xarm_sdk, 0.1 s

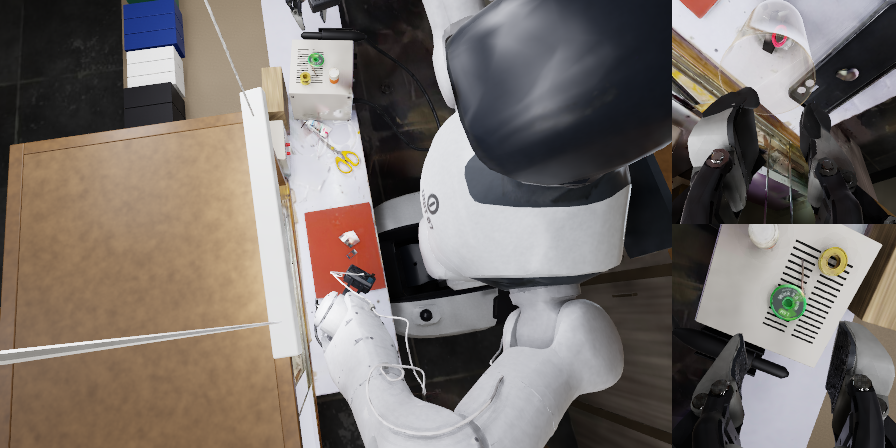R 259 -588 298, -9 38 -92, 97 23 0, 57. L 304 165 154, 0 0 -100, -78 63 0, 25. Camera 318 149 1094, -4 -24 -97, -99 16 0
right.set_servo_cartesian([259.1, -588.0, 298.1, -180.0, -22.7, 103.1])
right.set_gripper_position(400)
left.set_servo_cartesian([304.1, 164.9, 153.9, 179.9, 0.2, -129.1])
left.set_gripper_position(177)

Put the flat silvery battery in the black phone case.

right.set_servo_cartesian([259.2, -587.9, 298.2, -180.0, -22.8, 103.0])
right.set_gripper_position(398)
left.set_servo_cartesian([304.4, 163.9, 169.8, 180.2, 0.0, -129.1])
left.set_gripper_position(173)
